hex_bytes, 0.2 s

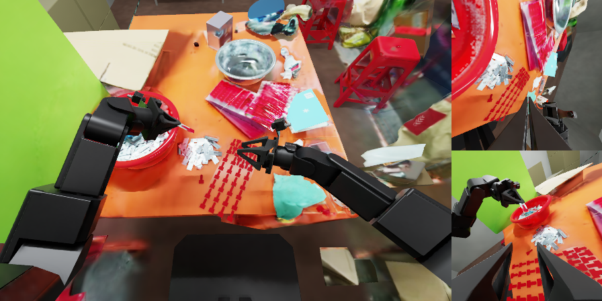R 45 454 262, -93 16 32, 35 47 81, 41. L -154 432 341, 65 66 38, 57 -75 32, 1. Base. Camera 642, -1 87 49, 100 1 0

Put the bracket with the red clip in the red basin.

80E7EB7DF80A8057F893AA0B69E72883594E6CDFFF800800800
